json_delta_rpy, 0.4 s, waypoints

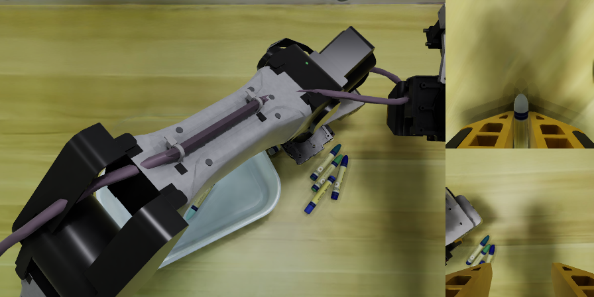R 322 -247 159, 33 0 -94, 1 -100 0, 45. L 331 -113 13, 9 -13 -99, -81 -58 0, 9. Camera 134 -21 647, 26 3 -96, 4 -100 -2

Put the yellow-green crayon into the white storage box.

{"right": {"position": {"x": -0.2, "y": 0.1, "z": -0.2}, "rotation": {"roll": 0.0, "pitch": 0.1, "yaw": 0.0}, "grip": 0.49}, "left": {"position": {"x": 14.8, "y": -15.4, "z": 72.3}, "rotation": {"roll": 0.3, "pitch": 0.1, "yaw": -2.6}, "grip": 0.00}}
